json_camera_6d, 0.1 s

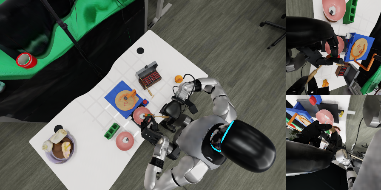R 136 126 771, -31 41 86, -21 85 -48, 11, tips -8 78 126, 2 99 123, -44 51 62. L 42 127 770, 12 -93 34, 88 -5 -47, 14, tips -14 -77 124, -12 -99 123, -52 -48 59. Camera 950, 0 -24 -97
{"right": {"position": [0.136, 0.126, 0.771], "rotation": [0.928, 0.329, 0.176, -0.209, 0.850, -0.484], "gripper": 0.011, "thumb": [-0.008, 0.078, 0.126], "index": [0.002, 0.099, 0.123], "middle": [-0.044, 0.051, 0.062]}, "left": {"position": [0.042, 0.127, 0.770], "rotation": [-0.459, -0.356, -0.814, 0.880, -0.053, -0.472], "gripper": 0.014, "thumb": [-0.014, -0.077, 0.124], "index": [-0.012, -0.099, 0.123], "middle": [-0.052, -0.048, 0.059]}}

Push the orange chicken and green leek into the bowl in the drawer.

{"right": {"position": [0.136, 0.126, 0.771], "rotation": [0.928, 0.329, 0.176, -0.210, 0.850, -0.483], "gripper": 0.000, "thumb": [-0.008, 0.078, 0.126], "index": [0.002, 0.099, 0.124], "middle": [-0.044, 0.051, 0.062]}, "left": {"position": [0.020, 0.126, 0.778], "rotation": [-0.455, -0.356, -0.817, 0.882, -0.056, -0.467], "gripper": 0.000, "thumb": [-0.014, -0.077, 0.124], "index": [-0.012, -0.099, 0.123], "middle": [-0.052, -0.048, 0.059]}}
